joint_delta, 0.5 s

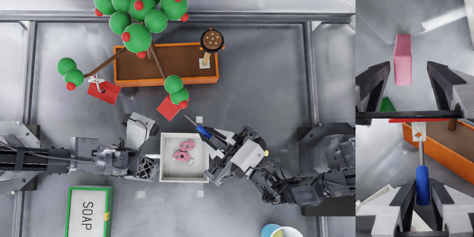R joints 18 -3 51 82 -56 -46, 58 -84 173, 62 70 -35, 75 -66 0, 13. L joints -3 11 25 0 53 -71, -13 101 57, -1 -1 -100, -36 -93 2, 39. Camera -6 -5 883, 14 -2 -99, 0 -100 2

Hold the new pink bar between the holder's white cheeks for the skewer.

R500500500500500500488 L502499511500497505501
